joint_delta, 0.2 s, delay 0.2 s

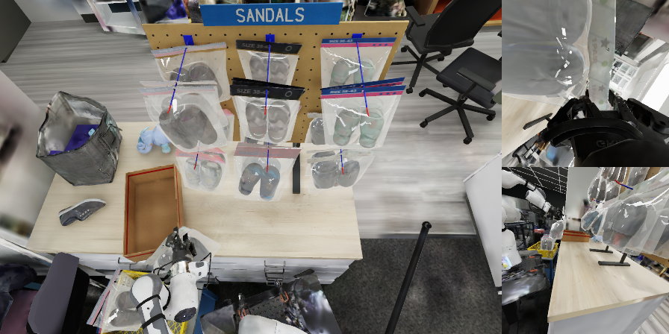R joints -36 -48 76 -138 141 193 -25, 471 207 303, 93 -8 -37, 36 45 81, 46. Camera 10 -1 1447, 48 -12 -87, -35 -94 -6

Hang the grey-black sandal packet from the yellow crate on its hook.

R504452438433493441493460
